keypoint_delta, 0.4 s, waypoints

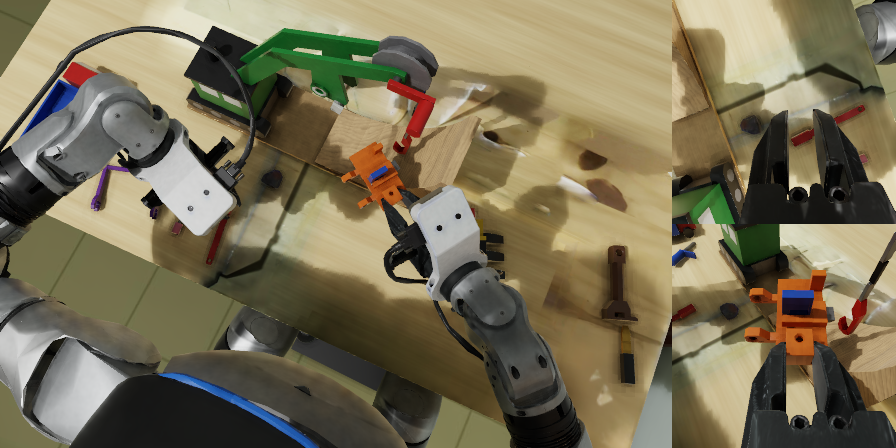R 67 577 151, -48 41 77, 85 0 53, 17. L -124 586 148, 43 86 -28, -68 11 -72, 16. Camera 712, 0 98 21, 100 0 0

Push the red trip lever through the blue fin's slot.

R501501500511499507487499492 L515521516427518507455518479
